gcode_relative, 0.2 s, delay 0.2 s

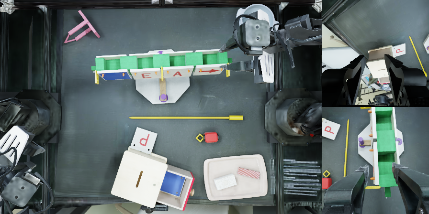R 143 -154 308, -5 71 -71, 100 5 -2, 32. L -98 307 294, -15 -21 -97, 84 -55 -1, 32. Camera 4 -9 862, 4 1 -100, 0 -100 -1

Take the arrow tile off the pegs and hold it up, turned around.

T1 G91 G1 X-0.3 Y-0.7 Z1.0 A0.0 B0.0 C0.0 S32.2
T2 G91 G1 X0.0 Y0.0 Z0.0 A0.0 B0.0 C0.0 S31.8
